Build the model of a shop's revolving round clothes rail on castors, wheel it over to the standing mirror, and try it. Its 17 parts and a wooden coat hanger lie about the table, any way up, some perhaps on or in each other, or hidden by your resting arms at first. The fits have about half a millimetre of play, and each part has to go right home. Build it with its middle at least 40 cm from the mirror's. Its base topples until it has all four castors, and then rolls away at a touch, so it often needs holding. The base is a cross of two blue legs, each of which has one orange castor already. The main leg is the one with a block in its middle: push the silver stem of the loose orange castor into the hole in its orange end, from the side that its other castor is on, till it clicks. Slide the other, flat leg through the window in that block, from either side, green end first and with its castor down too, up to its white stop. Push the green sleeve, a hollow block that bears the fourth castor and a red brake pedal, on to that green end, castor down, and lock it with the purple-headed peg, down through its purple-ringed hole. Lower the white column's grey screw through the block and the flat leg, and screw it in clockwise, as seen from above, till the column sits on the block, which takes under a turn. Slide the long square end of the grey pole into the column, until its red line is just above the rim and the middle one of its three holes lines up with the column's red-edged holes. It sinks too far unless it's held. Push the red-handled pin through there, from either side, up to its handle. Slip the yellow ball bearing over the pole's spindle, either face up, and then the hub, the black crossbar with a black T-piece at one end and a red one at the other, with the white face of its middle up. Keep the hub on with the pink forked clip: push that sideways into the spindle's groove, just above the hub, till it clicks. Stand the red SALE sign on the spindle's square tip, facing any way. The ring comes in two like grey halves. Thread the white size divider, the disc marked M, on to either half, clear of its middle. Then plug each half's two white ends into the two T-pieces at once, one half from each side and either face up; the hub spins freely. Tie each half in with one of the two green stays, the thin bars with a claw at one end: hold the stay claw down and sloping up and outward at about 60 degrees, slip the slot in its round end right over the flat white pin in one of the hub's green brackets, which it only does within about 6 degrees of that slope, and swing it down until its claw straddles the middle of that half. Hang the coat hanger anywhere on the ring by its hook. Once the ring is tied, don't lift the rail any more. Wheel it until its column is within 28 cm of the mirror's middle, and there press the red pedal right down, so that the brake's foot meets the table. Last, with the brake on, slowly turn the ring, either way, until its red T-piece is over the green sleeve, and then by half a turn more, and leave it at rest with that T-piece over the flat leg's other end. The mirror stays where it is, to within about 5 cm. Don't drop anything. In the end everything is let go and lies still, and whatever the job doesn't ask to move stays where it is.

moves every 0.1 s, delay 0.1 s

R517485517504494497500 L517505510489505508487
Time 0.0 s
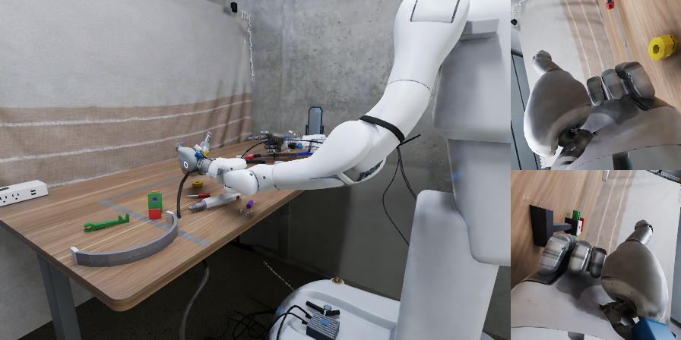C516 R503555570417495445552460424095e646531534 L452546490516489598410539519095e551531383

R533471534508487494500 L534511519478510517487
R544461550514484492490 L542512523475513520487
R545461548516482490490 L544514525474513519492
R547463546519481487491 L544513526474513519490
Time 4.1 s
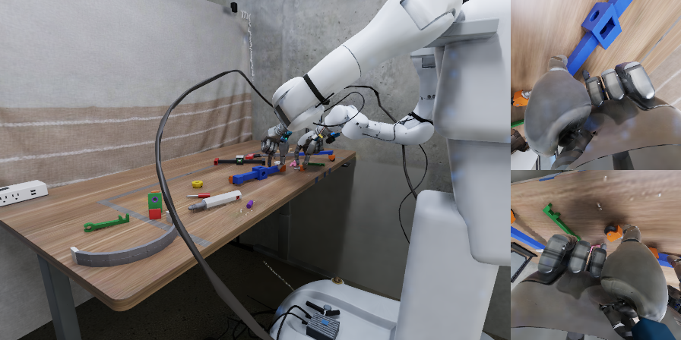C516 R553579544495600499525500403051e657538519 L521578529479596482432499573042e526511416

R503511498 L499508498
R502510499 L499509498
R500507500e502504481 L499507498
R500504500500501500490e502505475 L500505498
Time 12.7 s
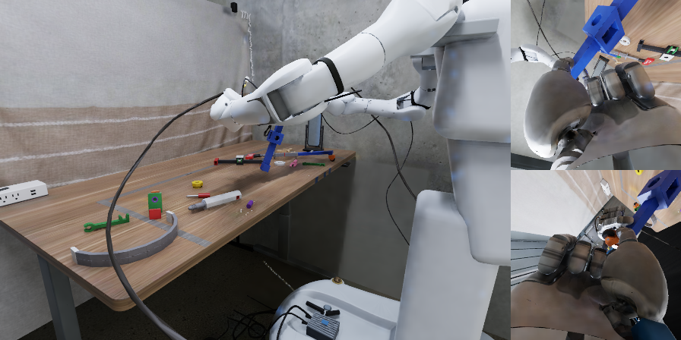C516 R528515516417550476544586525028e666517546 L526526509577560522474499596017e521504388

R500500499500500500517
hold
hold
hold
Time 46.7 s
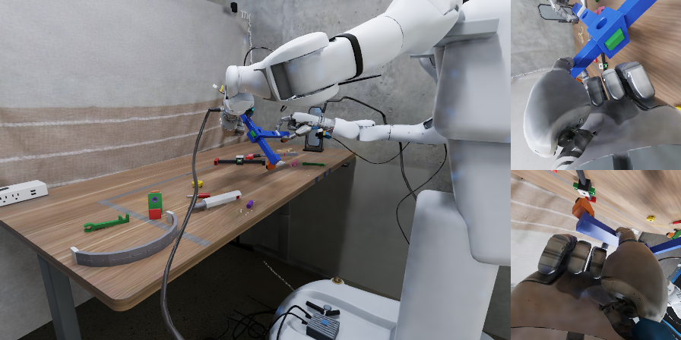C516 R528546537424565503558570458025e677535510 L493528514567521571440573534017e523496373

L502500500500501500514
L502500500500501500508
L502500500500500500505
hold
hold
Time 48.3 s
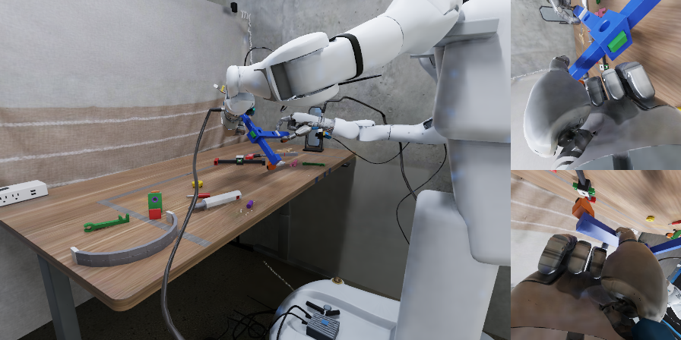C516 R528546537424565503558570458025e677535510 L494527514567521571441573535032e523495372

L498501500
L498501499
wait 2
L492500490
L486501481500499499500
L486505476499496495496
L492508476499495492500
L499513476498494489490
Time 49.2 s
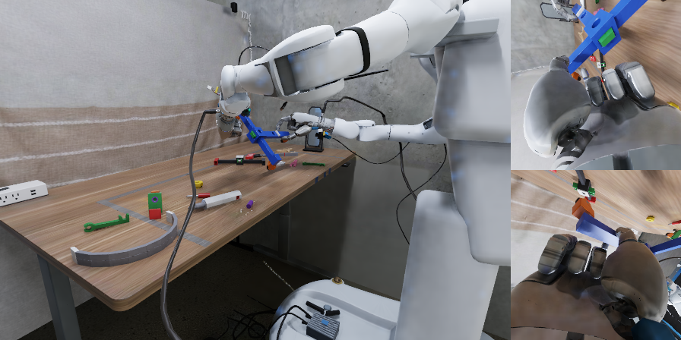C516 R528546537424565503558570458025e677535510 L490528507566518573443575533031e524494368

L503517476498492487491
L508520478498491485489
L510522479498491484492
L513522482498491485495
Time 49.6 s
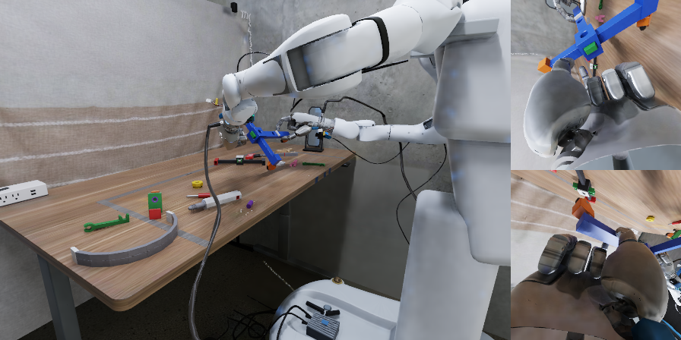C516 R528546537424565503558570458025e677535510 L491534498560506580457586526013e528492361

L514523484497491485500
L517521489498493485500
L515518493498494488500e510509493
L510512496499496493500e508510496
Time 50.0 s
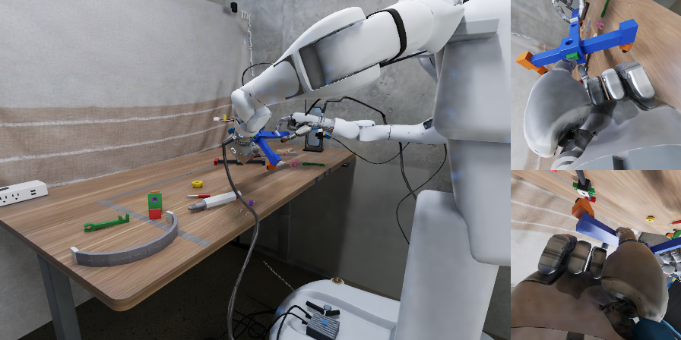C516 R528546537424565503558570458025e677535510 L497543493550497587473595519007e532492357

L510508500500497495495
L509507503500497495495
L510505504500498496500
L508503505
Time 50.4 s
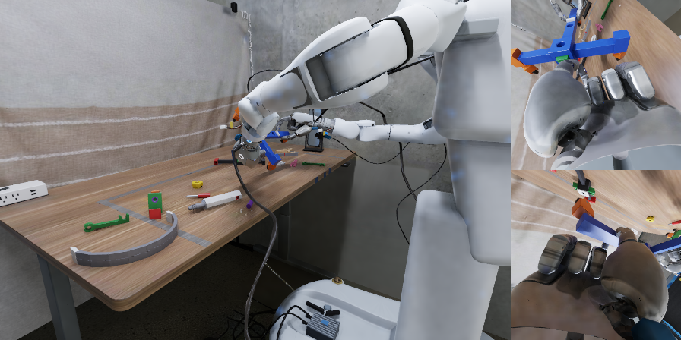C516 R528546537424565503558570458025e677535510 L500546493545494589480596517000e534495356

L507502505
L506502506e503511503
L506502506e504513504
L505501506
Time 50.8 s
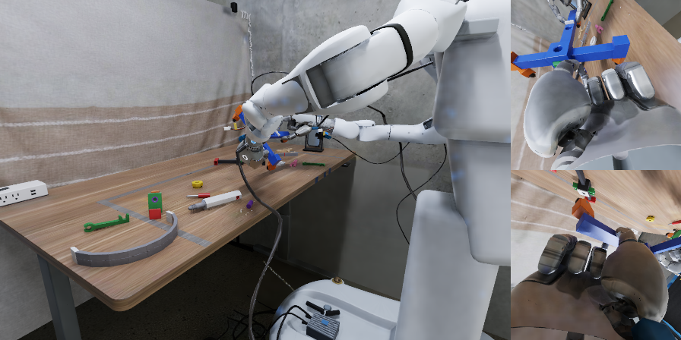C516 R528546537424565503558570458025e677535510 L503547495545494589480597516000e535497357

L502500503
hold
hold
hold
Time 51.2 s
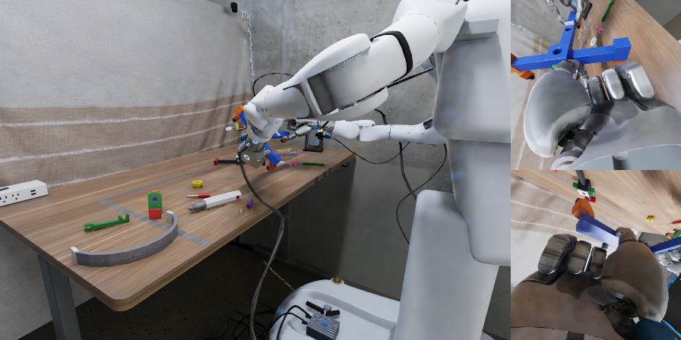C516 R528546537424565503558570458025e677535510 L503547496545494589481597517000e535500358

L503501502
L504501505
L505501506
L505501506
L505500506
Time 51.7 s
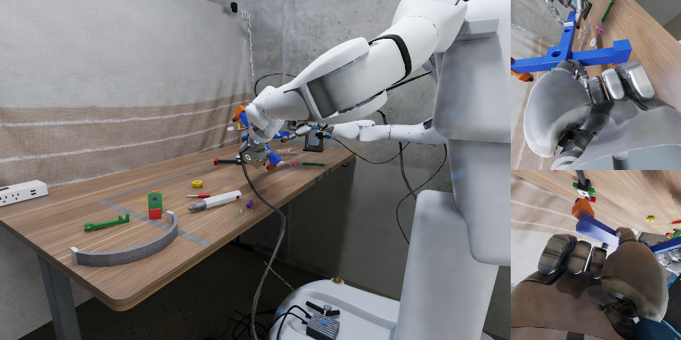C516 R528546537424565503558570458025e677535510 L504548498545494589480597516000e535501358

L506500506
L506500506
L506501506
L506500506
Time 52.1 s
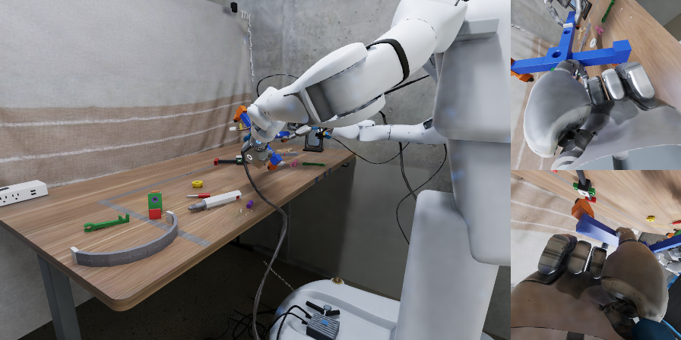C516 R528546537424565503558570458025e677535510 L506548499544494589480597516000e535502360

L506500506
L506500507
L505500507
L506500507
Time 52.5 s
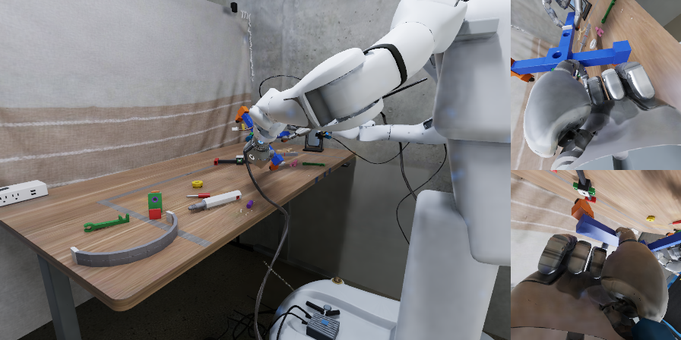C516 R528546537424565503558570458025e677535510 L507548502545494589480597516000e535504361

L506500506
L506500506
L506500506
L506500507
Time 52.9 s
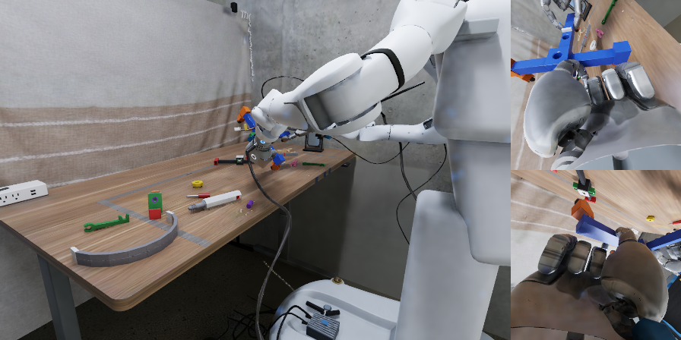C516 R528546537424565503558570458025e677535510 L509549504545494589480597516000e535505362

L505500506
L506500506
L506500507
L506500507
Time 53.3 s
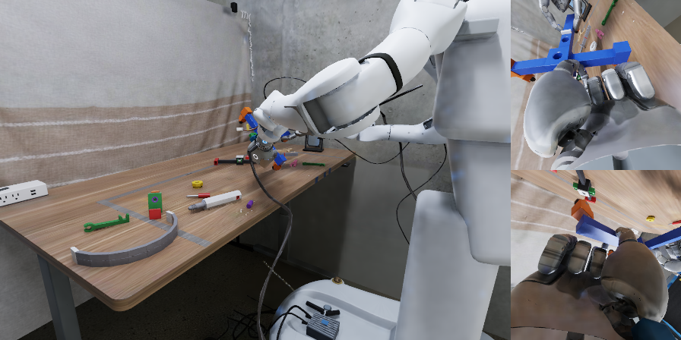C516 R528546537424565503558570458025e677535510 L510549506544494589480597516000e535507363

L506500506
L505500506
L505500506
L506500507
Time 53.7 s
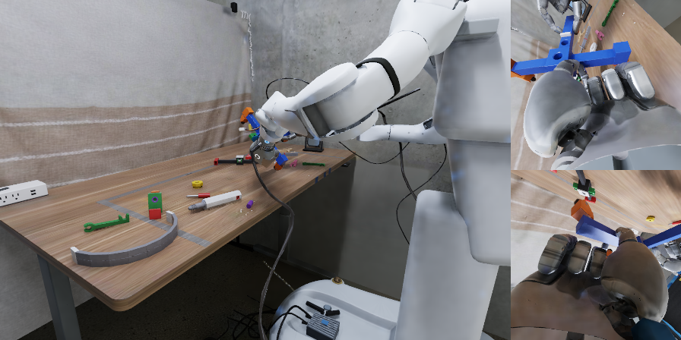C516 R528546537424565503558570458025e677535510 L512549508545494589480597516000e535509365

L506500507
L506500506
L506500506
L506500506
